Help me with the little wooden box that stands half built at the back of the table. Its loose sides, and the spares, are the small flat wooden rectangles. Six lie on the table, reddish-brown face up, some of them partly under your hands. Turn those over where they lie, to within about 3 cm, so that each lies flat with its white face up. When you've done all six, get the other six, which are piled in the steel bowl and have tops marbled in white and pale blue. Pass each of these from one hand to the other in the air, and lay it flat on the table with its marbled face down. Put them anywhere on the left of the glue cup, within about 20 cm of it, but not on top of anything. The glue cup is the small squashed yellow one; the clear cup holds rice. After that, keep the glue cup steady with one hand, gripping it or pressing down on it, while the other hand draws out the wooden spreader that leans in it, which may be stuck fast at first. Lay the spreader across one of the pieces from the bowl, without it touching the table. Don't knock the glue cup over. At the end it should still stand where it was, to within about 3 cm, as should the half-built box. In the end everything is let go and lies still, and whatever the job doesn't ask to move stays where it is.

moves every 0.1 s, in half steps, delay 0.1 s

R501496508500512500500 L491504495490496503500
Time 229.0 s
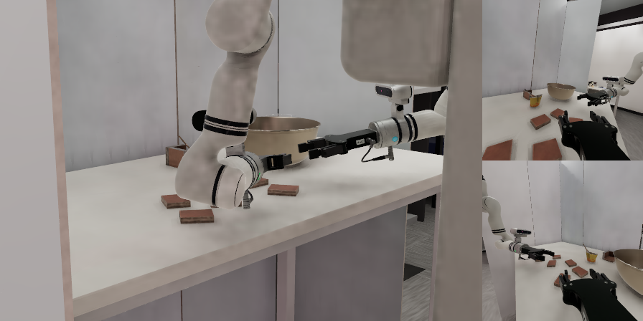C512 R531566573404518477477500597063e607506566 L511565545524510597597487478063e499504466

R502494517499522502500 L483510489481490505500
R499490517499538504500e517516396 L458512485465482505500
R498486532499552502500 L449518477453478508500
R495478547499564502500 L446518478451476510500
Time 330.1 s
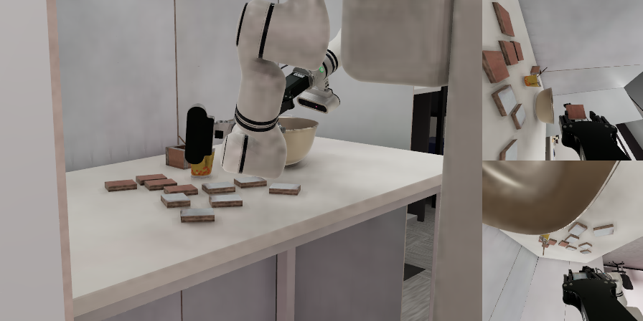C512 R505548574431542441570517430040e593497583 L504542564502490599510401489061e510507452

hold
hold
hold
hold
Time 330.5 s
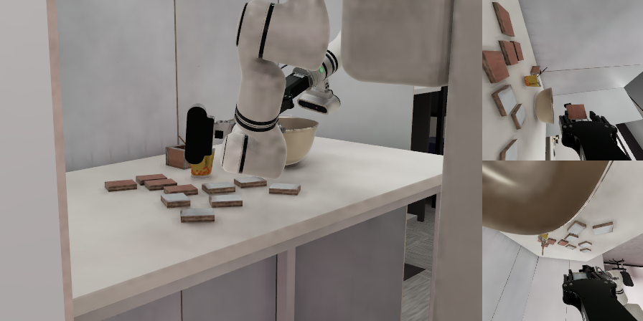C512 R505548573430541441569515429040e593497583 L504542564502490599510401489061e510507452

L499500507
L499500514501502498500
L499496527
L501492534502500497500
L502494532
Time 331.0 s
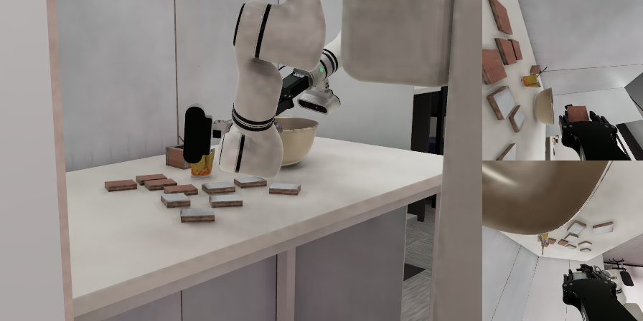C512 R505548573430540441569515429040e593497583 L504541568502489599509401489061e509507455

L503496528
L501496518
L501498511
L501500506500500500494
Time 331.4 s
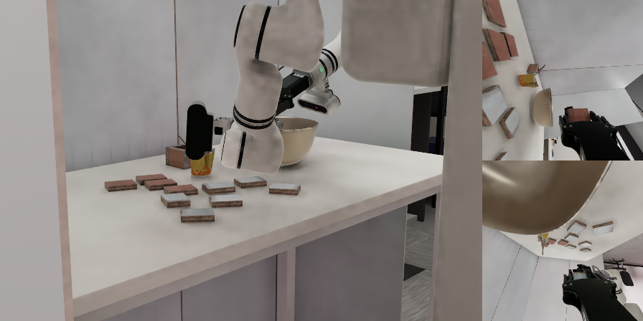C512 R505548573430540441569515429040e593497583 L504541572502489599509401489061e509507459

L502500504500500500494e488498506
L502500501500500500488e489498504
L502502501500500500488
R500500500500500500517 L502502501500500500488
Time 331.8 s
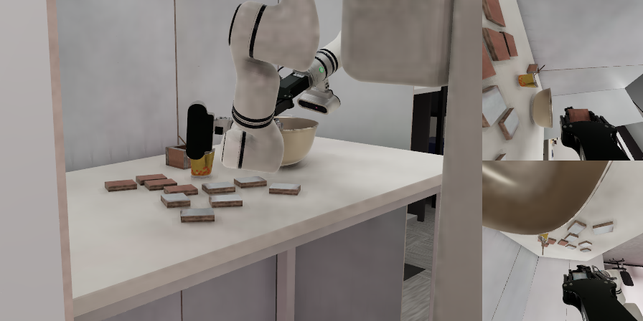C512 R505548573430540441569515429040e593497583 L504541573502488599509401488056e508507460

R502500501500500500517 L502500501498500499494
R508500512507498501512 L494504498496498505494
R516498525512498502500 L483512492493496509494
R526496564543490506495 L466538498474492533504
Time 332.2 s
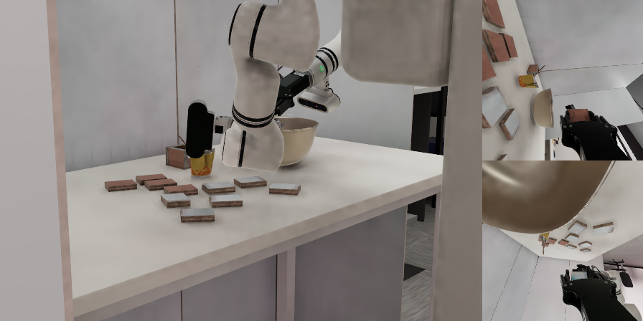C512 R505547575430541441569518430056e594497583 L503541572502490600511401490056e508507458

R535494597575484511495 L452560505459486557500
R535496623594476511500e551478533 L444574506449488567500
R540506626599470505500e543472536 L447578509442492566500
R536510634598462499500 L448572510442500566500
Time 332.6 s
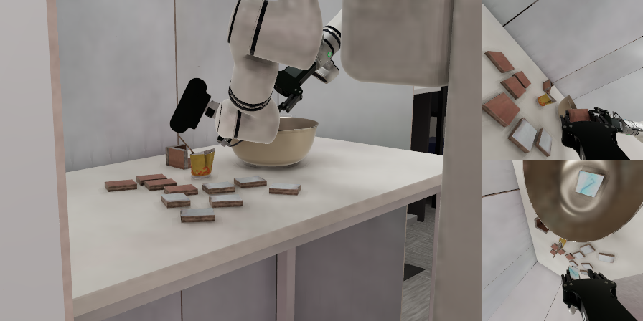C512 R511546594434564460575554462052e601494588 L494554574492520598551417521056e507506452

R539522631597458490500 L453570511441506561500
R534538624594452485500 L458560515446512554500
R531554615589448479500 L461552517450514550500
R525580591583446469500 L465546515452516544500
